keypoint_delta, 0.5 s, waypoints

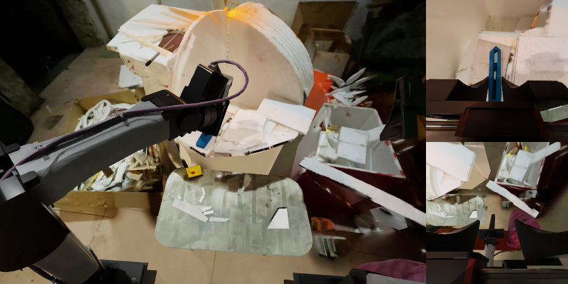R 371 308 218, 5 87 48, 100 -2 -6, 87. L -17 453 370, 24 70 67, 91 7 -40, 30. Camera 628, -2 83 56, 100 3 0

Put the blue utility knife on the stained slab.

R500500500500500500500500500 L502503502487502504510503494
